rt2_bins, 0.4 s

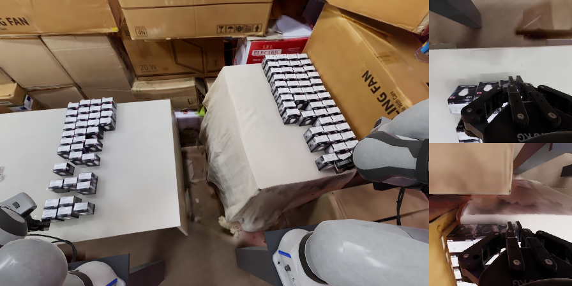R 223 -480 290, 0 0 -100, -6 100 0, 10. L 207 543 72, 0 0 -100, 3 100 0, 9. Camera 65 4 914, 43 -13 -89, -15 -99 7

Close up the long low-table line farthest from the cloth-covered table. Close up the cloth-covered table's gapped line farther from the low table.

0 146 129 108 128 128 128 226 145 128 106 128 127 128 225
